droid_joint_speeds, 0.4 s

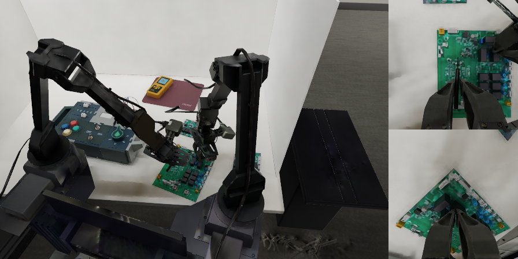R joints 33 17 46 10 31 76, 212 -127 34, -11 6 -99, -78 -63 4, 0. L joints -77 21 34 44 35 -108, 159 -40 56, 41 -4 -91, -11 -99 -1, 7. Camera -368 -282 819, 66 20 -72, 29 -96 0

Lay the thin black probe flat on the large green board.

[0.00, 0.00, 0.00, 0.00, 0.00, 0.00, 1.00, 0.01, 0.12, -0.02, 0.10, -0.07, -0.12, 1.00]
